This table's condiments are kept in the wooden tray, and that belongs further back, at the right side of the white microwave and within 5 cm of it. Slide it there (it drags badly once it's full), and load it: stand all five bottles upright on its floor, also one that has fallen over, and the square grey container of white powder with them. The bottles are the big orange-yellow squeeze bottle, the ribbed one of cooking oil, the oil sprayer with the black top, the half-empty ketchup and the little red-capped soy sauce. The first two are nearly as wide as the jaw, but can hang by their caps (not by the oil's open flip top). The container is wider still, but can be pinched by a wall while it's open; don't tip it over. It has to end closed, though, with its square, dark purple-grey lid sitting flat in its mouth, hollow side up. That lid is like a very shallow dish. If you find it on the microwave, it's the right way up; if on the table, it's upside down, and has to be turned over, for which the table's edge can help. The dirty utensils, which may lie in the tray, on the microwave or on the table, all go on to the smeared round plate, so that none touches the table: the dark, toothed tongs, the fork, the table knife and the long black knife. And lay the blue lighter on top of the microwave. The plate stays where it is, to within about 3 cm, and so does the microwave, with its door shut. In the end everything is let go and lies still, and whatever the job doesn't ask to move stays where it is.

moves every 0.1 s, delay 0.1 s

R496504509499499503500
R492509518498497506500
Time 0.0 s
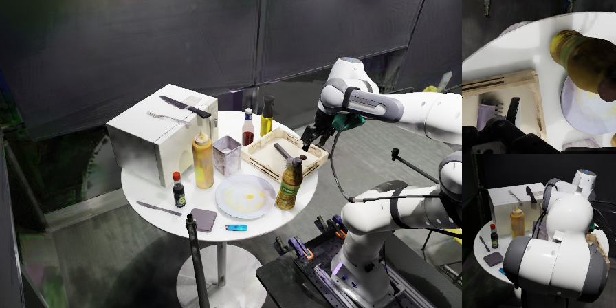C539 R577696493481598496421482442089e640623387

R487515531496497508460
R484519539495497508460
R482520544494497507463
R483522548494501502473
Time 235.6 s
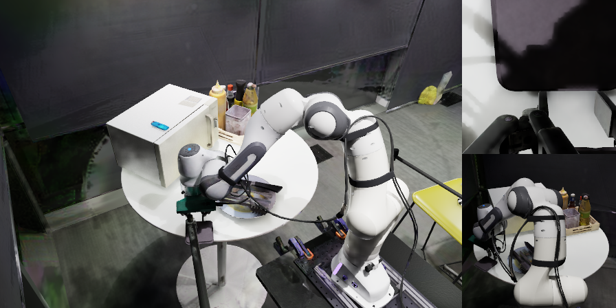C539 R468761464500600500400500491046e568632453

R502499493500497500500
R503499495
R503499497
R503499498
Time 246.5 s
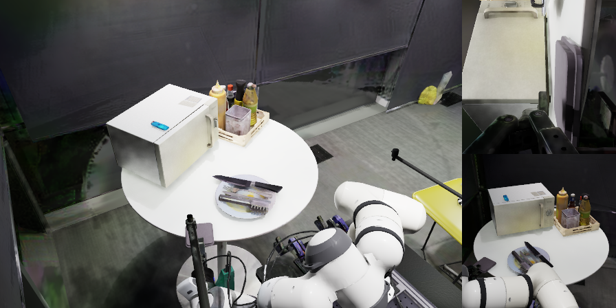C539 R474759438489500599500600500044e567676355

R496499503500499500460
R497500502500499500468e502505497
R499500501501499499477e503505497
R500500500501500499486
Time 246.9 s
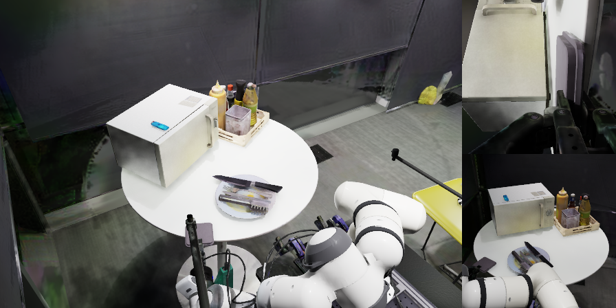C539 R473759439488501599500600499014e567676355

R500500498501500499487
R500500498501500499487
R500500498
R500500498
hold
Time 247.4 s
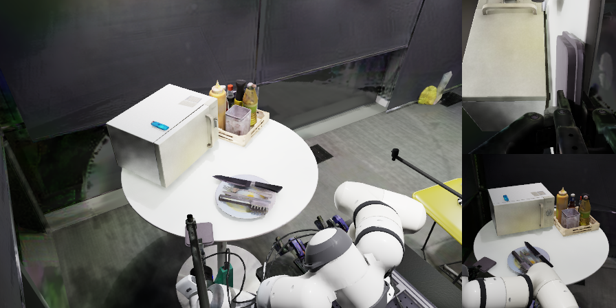C539 R473759439488501599500600499014e567676355

hold
hold
hold
hold
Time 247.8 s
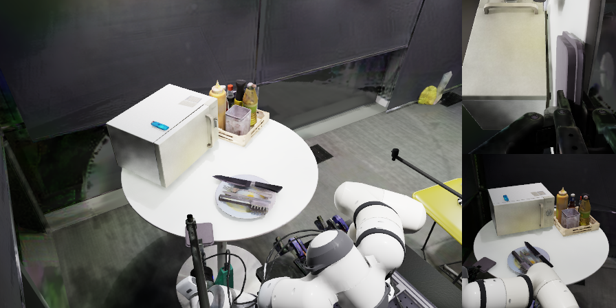C539 R473759439487500599501600500014e568677355

hold
R499495500
R499490499
R499481499
R500473499
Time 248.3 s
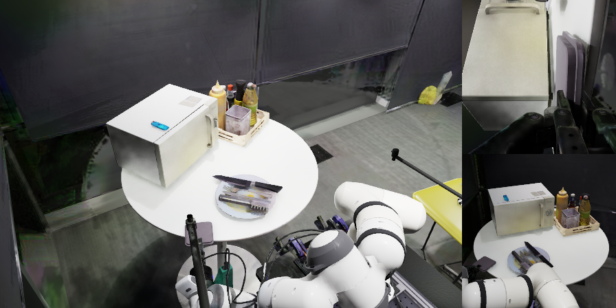C539 R473757439488500599500600501014e568676354

R503464499
R506458500
R509460500
R510465501e515466502
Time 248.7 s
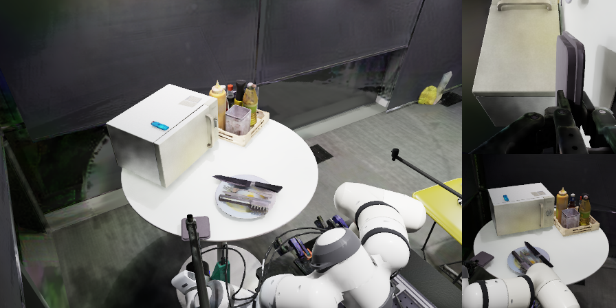C539 R470748439487498599499600502014e570674354

R511477501501500476490e508467507
R511487502504500454490
R510495502506500437490
R510498503507501430490
